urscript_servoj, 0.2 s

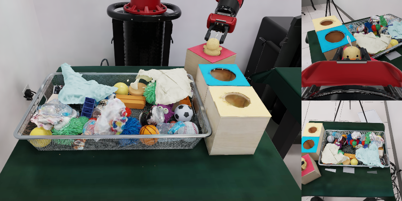R joints 81 -3 -45 123 57 -22 147, 416 220 205, 80 -45 -40, -49 -87 1, 39. Camera 1177 -68 521, -79 8 -61, 7 100 4
servoj([1.4100, -0.0472, -0.7892, 2.1534, 0.9954, -0.3813, 2.5646])
rq_move(41)

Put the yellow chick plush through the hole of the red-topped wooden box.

servoj([1.4181, -0.0315, -0.7782, 2.1488, 1.0074, -0.3837, 2.5704])
rq_move(53)
